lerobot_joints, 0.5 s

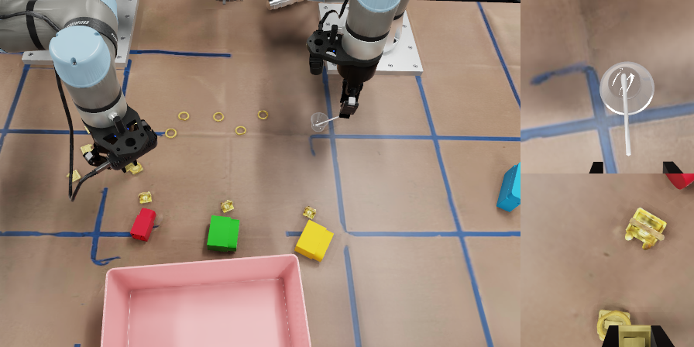R joints 95 -80 129 -139 -90 -34, 416 -201 43, 0 0 -100, 63 -77 -1, 21. L joints -90 -75 -145 -50 93 100, 294 255 84, 2 5 -100, -98 18 -1, 36. Camera 866 16 804, -49 6 -87, 2 100 6
{"right_j1.pos": 95.5, "right_j2.pos": -80.5, "right_j3.pos": 129.1, "right_j4.pos": -139.2, "right_j5.pos": -90.2, "right_j6.pos": -34.0, "right_grip.pos": 24, "left_j1.pos": -90.2, "left_j2.pos": -74.6, "left_j3.pos": -144.7, "left_j4.pos": -49.6, "left_j5.pos": 93.4, "left_j6.pos": 99.9, "left_grip.pos": 41}

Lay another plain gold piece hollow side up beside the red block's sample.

{"right_j1.pos": 103.9, "right_j2.pos": -77.0, "right_j3.pos": 126.7, "right_j4.pos": -140.2, "right_j5.pos": -90.2, "right_j6.pos": -18.1, "right_grip.pos": 12, "left_j1.pos": -90.2, "left_j2.pos": -74.6, "left_j3.pos": -144.7, "left_j4.pos": -49.6, "left_j5.pos": 93.4, "left_j6.pos": 99.9, "left_grip.pos": 42}
